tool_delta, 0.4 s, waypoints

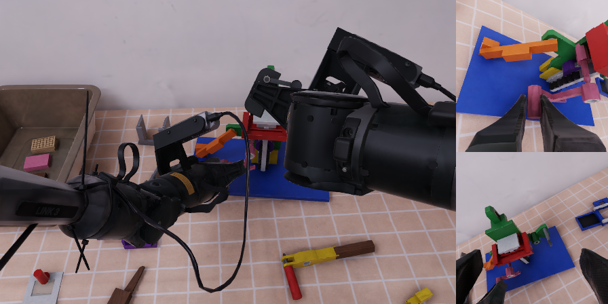R 96 321 368, 12 60 79, 89 28 -35, 100. L -23 479 405, 41 55 73, 84 -53 -8, 14. Camera 543, -2 73 68, 100 3 0

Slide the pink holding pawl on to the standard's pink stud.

R500500500500500500501 L500500502500501500486
